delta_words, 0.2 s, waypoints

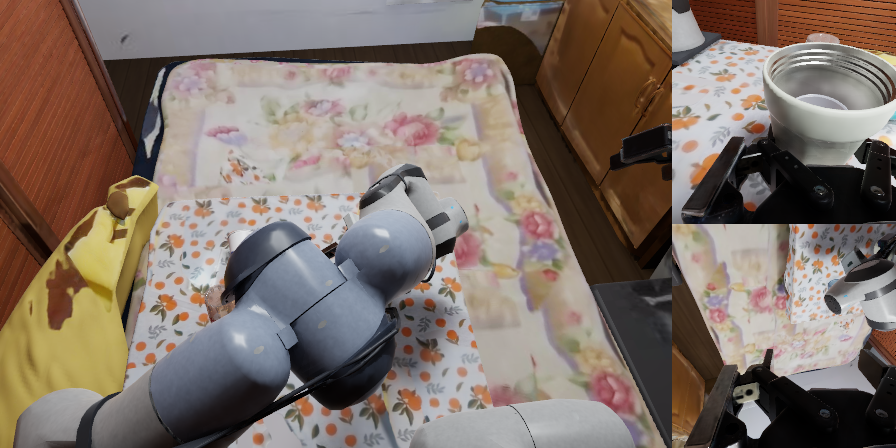R 424 500 496, -29 85 43, -96 -29 -7, 88. L -57 887 521, -86 43 -28, -32 -3 95, 75. Camera 958, 0 78 62, 100 0 0

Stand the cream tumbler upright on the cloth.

R tipaway 0 L right 8 down 17 near 7 tipnear 1 ccw 2 tipright 1 close 41
